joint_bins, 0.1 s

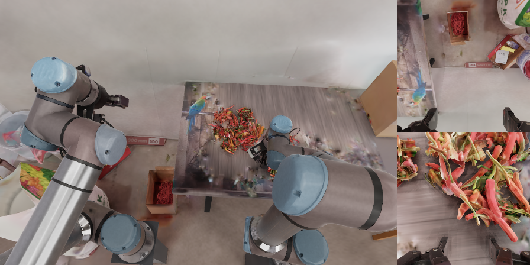R joints 81 -86 138 -142 -91 -92, 389 -234 14, 0 0 -100, -99 11 0, 58. L joints 73 -127 113 -102 -81 -15, 368 374 410, 48 1 -88, 0 100 1, 88. Camera -111 47 1011, 54 3 -84, 6 -100 0

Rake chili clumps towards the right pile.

123 129 127 128 128 123 168 128 128 128 128 128 128 255
